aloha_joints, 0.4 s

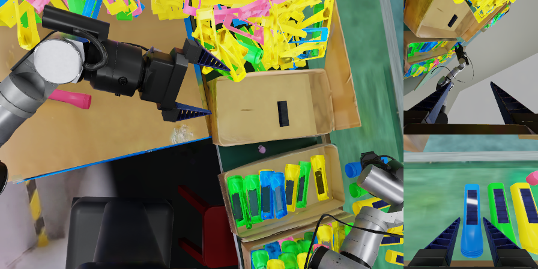R joints -10 -60 -14 -54 -32 55 -41, 262 -789 31, 17 -61 -77, -96 -28 1, 57. L joints -57 28 -30 -79 117 57 14, 407 -147 299, -4 -99 -17, 79 -13 60, 97. Camera 297 27 853, 4 -26 -96, 7 -96 27
[-0.991, 0.481, -0.528, -1.385, 2.036, 0.991, 0.237, 0.94, -0.169, -1.043, -0.250, -0.938, -0.554, 0.957, -0.720, 0.55]

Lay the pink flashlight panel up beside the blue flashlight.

[-0.991, 0.481, -0.528, -1.385, 2.036, 0.991, 0.237, 0.95, -0.117, -1.079, -0.291, -1.026, -0.583, 1.017, -0.707, 0.93]
